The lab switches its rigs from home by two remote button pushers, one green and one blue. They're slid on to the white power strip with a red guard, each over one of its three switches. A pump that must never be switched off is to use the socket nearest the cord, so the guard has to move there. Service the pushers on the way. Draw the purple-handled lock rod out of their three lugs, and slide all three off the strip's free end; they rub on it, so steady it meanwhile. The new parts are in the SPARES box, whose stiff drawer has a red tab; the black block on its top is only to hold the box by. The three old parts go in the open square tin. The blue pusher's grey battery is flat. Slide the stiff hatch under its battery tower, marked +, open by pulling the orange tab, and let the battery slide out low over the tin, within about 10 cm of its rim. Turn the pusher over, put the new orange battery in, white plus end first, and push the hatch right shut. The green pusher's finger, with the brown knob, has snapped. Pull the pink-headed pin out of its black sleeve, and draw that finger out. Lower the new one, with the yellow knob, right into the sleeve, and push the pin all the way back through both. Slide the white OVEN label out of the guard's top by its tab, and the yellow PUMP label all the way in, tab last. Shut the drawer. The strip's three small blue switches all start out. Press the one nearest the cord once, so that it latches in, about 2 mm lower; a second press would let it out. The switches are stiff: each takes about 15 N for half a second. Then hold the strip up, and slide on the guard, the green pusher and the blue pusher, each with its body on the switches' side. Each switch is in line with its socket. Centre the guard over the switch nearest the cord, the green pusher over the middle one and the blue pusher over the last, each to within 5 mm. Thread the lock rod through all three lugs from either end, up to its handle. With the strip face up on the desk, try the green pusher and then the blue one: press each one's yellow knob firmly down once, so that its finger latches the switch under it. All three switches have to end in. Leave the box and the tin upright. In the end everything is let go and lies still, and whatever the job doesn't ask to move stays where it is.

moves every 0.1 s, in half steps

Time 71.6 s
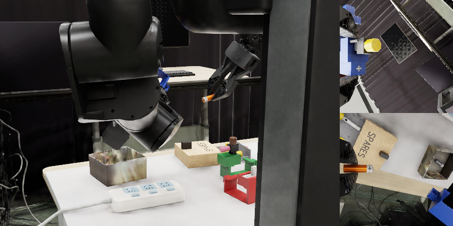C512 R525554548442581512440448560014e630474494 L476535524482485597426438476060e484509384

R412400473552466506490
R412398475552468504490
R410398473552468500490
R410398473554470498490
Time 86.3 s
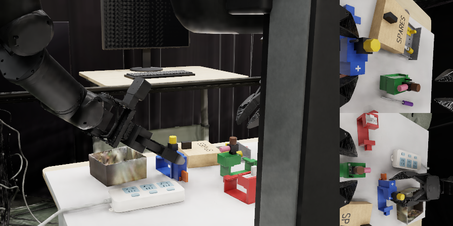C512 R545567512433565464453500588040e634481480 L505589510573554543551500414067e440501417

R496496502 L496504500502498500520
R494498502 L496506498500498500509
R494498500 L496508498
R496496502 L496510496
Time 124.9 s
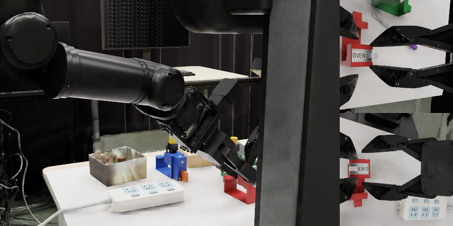C512 R545583473455585471446500584029e641474477 L543590472561570538553499415059e447505396

R500504500 L503504508
R500502502500500500471 L502498506502500500460
R500502502500500500471 L502498506502500500460
R500502502500500500480 L502498504502500500460
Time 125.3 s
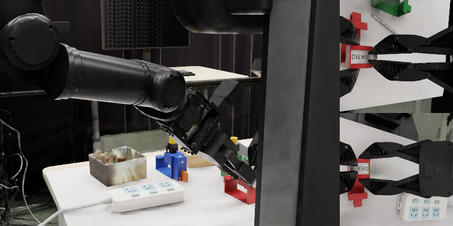C512 R545584473455585471446500584007e641475477 L544590472561570538553500415038e448506396

R500502502500500500494 L502498502500500500463
R500502502500500500494 L502498502500500500463
R500502500500500500494 L502498504500500500463
L502498504
L502498502
L502498502
L502498502
L502498502
L502498504
L500498502
L500498502
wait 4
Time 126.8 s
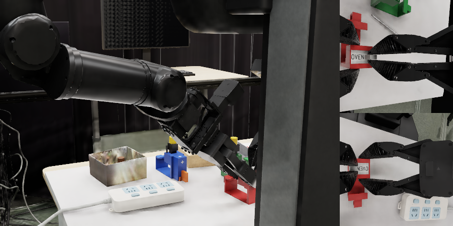C512 R545584474455585471446500584008e641475477 L544590472561570538553500415038e448506397

R502500502
R506500504
R515500509
R523500514
R531502520
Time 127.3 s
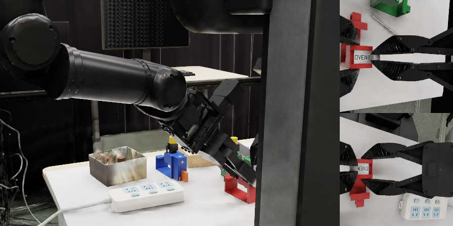C512 R547583475454584471446500584008e641473478 L544590472561569538553500415038e448506397

R534504523
R532498525
R528490522
R506470529500504500494
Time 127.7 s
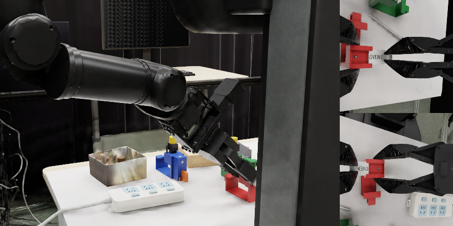C512 R553582479455585471447501585008e643469479 L544590473561569538553500415038e448506397

R485452535500508502494
R452434547499510508494
R435428559501512508494
R416442572501514508494
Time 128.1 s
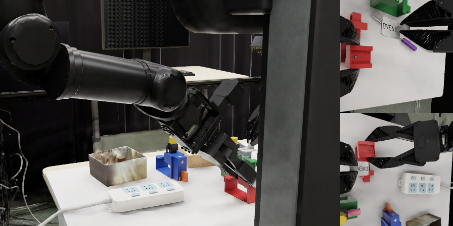C512 R543571489450583474454500589008e642468482 L544590473561570538553500415038e448506397

R404456577499514510494
R394474576499516512494
R390488576499516510494
R381496555497516510494e422588500
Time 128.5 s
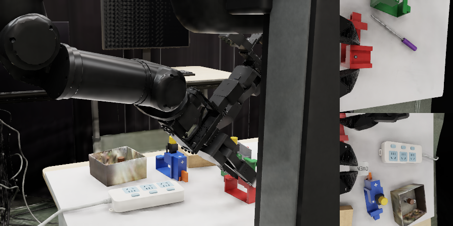C512 R522567502442579479464498593008e631481483 L544590473561570538553500415038e448506397

R376496545499516510494e414582497
R371496530497514512494
R370496526497514512494
R372506522497514510494
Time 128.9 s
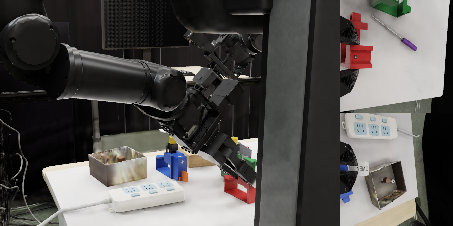C512 R495567508434573484475498597008e612496483 L544590473561570538553500415038e448506397

R374514521497514510494
R380526521495514510494
R386534519495514508494
R410534517498512506494
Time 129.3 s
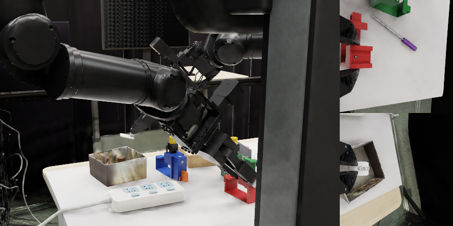C512 R471572512428568489484500599008e592503483 L544590473561570538553500415038e448506397

R431526511498508506494
R467518510
R487508507
R497504508
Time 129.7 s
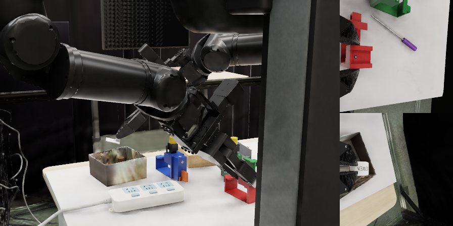C512 R464575512426567490487501599008e584504482 L544590473561570538553500415038e448506397

R500502504
R502500504
R502500504
R502500504
R502500504
R502502504
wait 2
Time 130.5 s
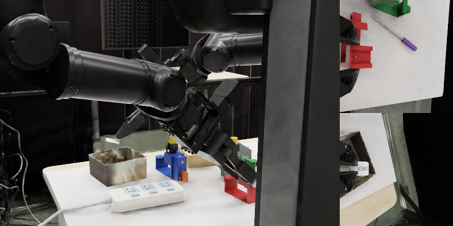C512 R464575513426567490487500599008e584504482 L544590473561570538553500415038e448506397

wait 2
R502506500
R502514500
R502532500
R500546498
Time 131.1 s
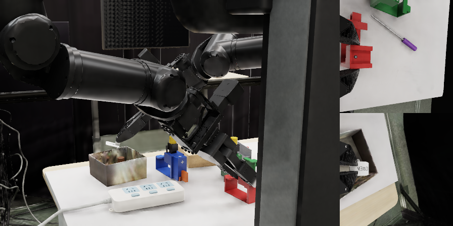C512 R464579513426566490487500599008e583504482 L544590473561570538553500415038e448506397

R502550498
R502548498
R502534498
R506526498
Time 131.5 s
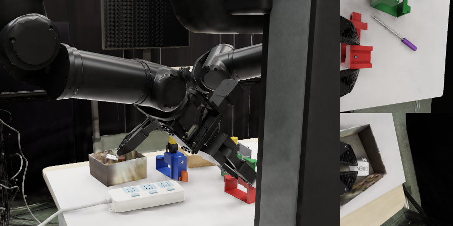C512 R464587513426567490487500599008e580505481 L544590473561570538553500415038e448506397

R500508498500502500519e501494512
R500502500500502500519e505494512
R502500500500498498516
R500500500500500500506
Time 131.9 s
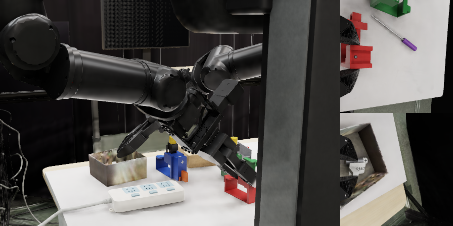C512 R464587514426567491488500599024e580504483 L544590473561570538553500415038e448506397

hold
hold
R502502496
R502502496
hold
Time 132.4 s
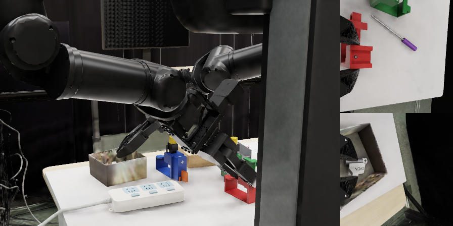C512 R464587513426567491488500599025e580504483 L544590473561570538553500415038e448506397

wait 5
R508494501
R516486501
R536470505
R550456504
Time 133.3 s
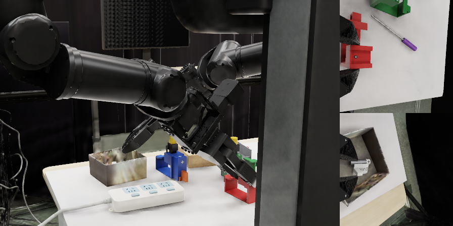C512 R469583514426567491488500599025e587503483 L544590473561570538553500415038e448506397

R572446499500498496500
R585442490500496494500
R598440483502494494500
R608446476503494490500
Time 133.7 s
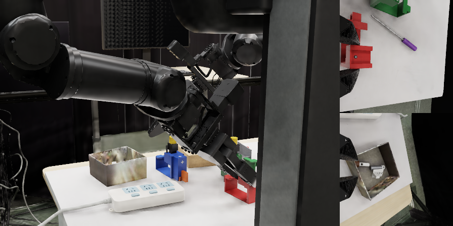C512 R488572513430571491486500599025e606499483 L544590473561570538553500415038e448506397

R618458473503494488500
R619466471503494488500
R622484477503494488500
R619494485503494488500
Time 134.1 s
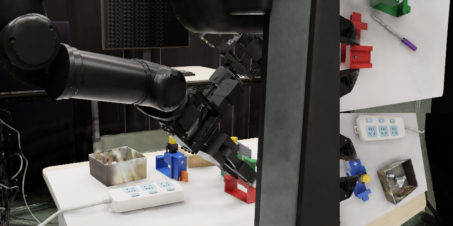C512 R512567508437577490482499598025e625488482 L544590473561570538553500415038e448506397

R605510518503496486500
R587516545503494486500
R570526582503494486500
R560536609503496486500e480504525
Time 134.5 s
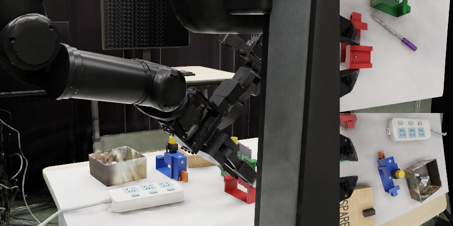C512 R528570515444582488478499598025e632481484 L544590473561570538553500415038e448506397

R551542620503498488500e464518527
R545544620503498488500
R547544622503496486500
R545544622503496486500
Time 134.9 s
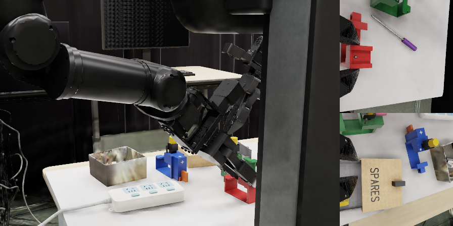C512 R539580542453587487474500597025e621484492 L544590473561570538553500415038e448506397

R542540611503496488500
R537534597503496490500
R527524570503498492500
R518516548500500494500
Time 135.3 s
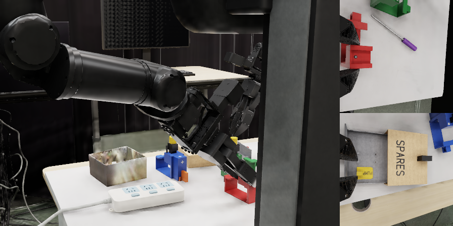C512 R546586559459590488472500596025e610486500 L544590473561570538553500415038e448506397

R508508521
R503502508
hold
hold
